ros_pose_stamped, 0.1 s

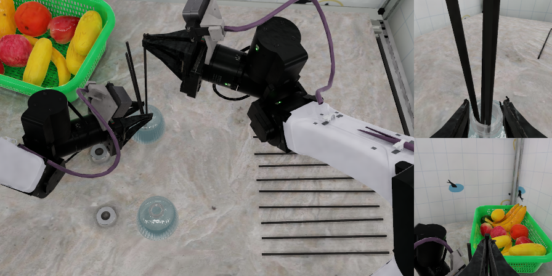R 380 27 274, 32 95 3, 95 -32 0, 3. L 378 54 75, 51 -84 -21, -85 -52 1, 29. Camera 4 -5 708, 45 -9 -89, -3 -100 9
right_pose: {position: {x: 0.3799, y: 0.0274, z: 0.2742}, orientation: {x: -0.566, y: -0.404, z: -0.584, w: 0.418}}
right_gripper: {position: 0.0028}
left_pose: {position: {x: 0.3779, y: 0.0538, z: 0.0748}, orientation: {x: 0.679, y: -0.378, z: 0.547, w: 0.312}}
left_gripper: {position: 0.0287}

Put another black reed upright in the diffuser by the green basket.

right_pose: {position: {x: 0.3847, y: 0.0282, z: 0.2615}, orientation: {x: -0.568, y: -0.413, z: -0.585, w: 0.405}}
right_gripper: {position: 0.0000}
left_pose: {position: {x: 0.3780, y: 0.0541, z: 0.0746}, orientation: {x: 0.679, y: -0.378, z: 0.547, w: 0.312}}
left_gripper: {position: 0.0184}
